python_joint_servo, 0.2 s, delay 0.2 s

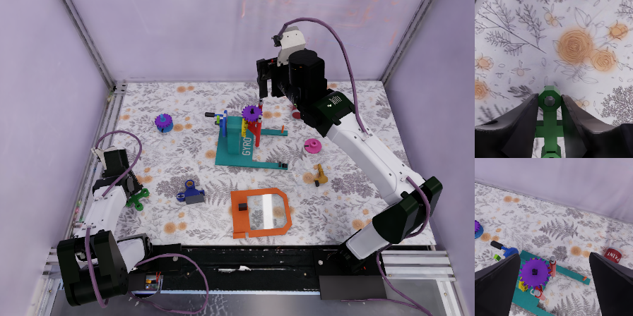R joints 34 89 95 -24 14 4, 410 -66 384, 91 33 -26, 34 -94 0, 75. L joints 7 62 29 -26 -14 -18, 224 391 58, 48 35 -81, 58 -82 -1, 23. Camera -194 15 965, 51 2 -86, 1 -100 -1
right.servo_j([0.591, 1.550, 1.662, -0.423, 0.250, 0.073])
right.gripper.move(0.075)
left.servo_j([0.129, 1.074, 0.500, -0.453, -0.241, -0.321])
left.gripper.move(0.023)

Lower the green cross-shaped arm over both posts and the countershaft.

left.servo_j([0.127, 1.068, 0.529, -0.468, -0.238, -0.323])
left.gripper.move(0.000)
